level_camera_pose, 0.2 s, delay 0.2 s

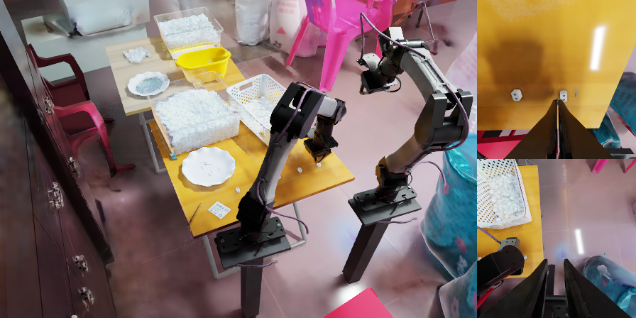R 419 732 1015, -17 87 45, 94 1 34, 23. L 276 959 914, 1 100 1, 92 -1 39, 1. Camera 991, 0 72 69, 100 1 0
R605683504483587545594501534023 L569740478501600501592499539001

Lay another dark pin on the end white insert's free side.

L568744477500600499592501538000
